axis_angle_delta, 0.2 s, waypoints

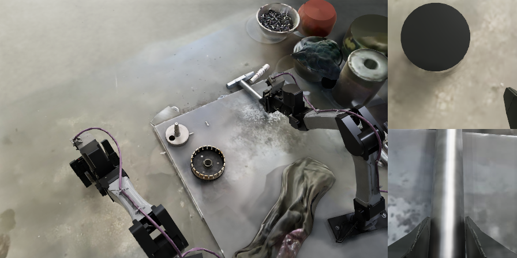R 553 -170 54, 88 27 -39, 30 -95 2, 25. L 375 511 134, 71 35 -61, 44 -90 -1, 86. Camera -193 311 1219, 50 -13 -86, -24 -97 0

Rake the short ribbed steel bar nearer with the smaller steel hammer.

right position: -1.2 -0.3 0.5; rotation: 0.42 0.08 -0.90 3.8; gripper: 0.0
left position: 0.0 0.0 0.0; rotation: -0.33 0.91 -0.27 0.1; gripper: 8.7
